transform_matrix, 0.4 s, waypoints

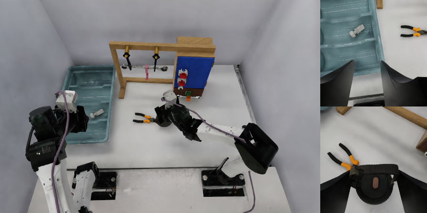R 315 -27 143, 80 48 -36, 52 -85 4, 74. L 190 312 294, 86 -10 -50, -12 -99 0, 46. Camera -167 10 942, 53 -2 -85, -2 -100 1
right matrix: 0.289 0.522 0.802 0.315 0.217 -0.852 0.476 -0.027 0.932 0.037 -0.360 0.143; gripper: 0.074
left matrix: 0.502 -0.117 0.857 0.190 -0.055 -0.993 -0.103 0.312 0.863 0.005 -0.505 0.294; gripper: 0.046

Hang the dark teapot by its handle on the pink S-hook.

right matrix: 0.216 0.268 0.939 0.358 0.067 -0.964 0.259 0.014 0.974 0.007 -0.227 0.197; gripper: 0.034
left matrix: 0.501 -0.117 0.857 0.190 -0.054 -0.993 -0.103 0.312 0.864 0.005 -0.504 0.294; gripper: 0.047
